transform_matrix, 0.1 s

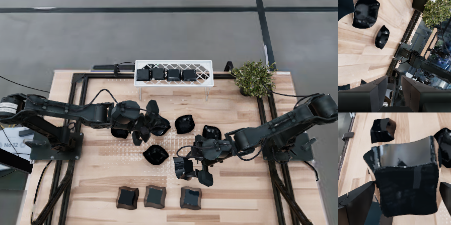R -114 -62 143, -19 71 -67, 96 0 -27, 69. L 21 34 213, 8 -86 -50, 41 -43 80, 21. Camera -303 10 1049, 41 0 -91, 0 -100 0
right matrix: 0.190 0.963 -0.189 -0.114 0.701 0.002 0.714 -0.062 0.688 -0.268 -0.675 0.143; gripper: 0.069
left matrix: 0.907 0.413 0.084 0.021 0.275 -0.428 -0.861 0.034 -0.319 0.804 -0.502 0.213; gripper: 0.021

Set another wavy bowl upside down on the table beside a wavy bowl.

right matrix: 0.215 0.957 -0.196 -0.162 0.876 -0.100 0.472 -0.099 0.432 -0.274 -0.859 0.106; gripper: 0.056
left matrix: 0.728 0.680 0.088 0.044 0.488 -0.423 -0.764 0.034 -0.482 0.599 -0.640 0.185; gripper: 0.022
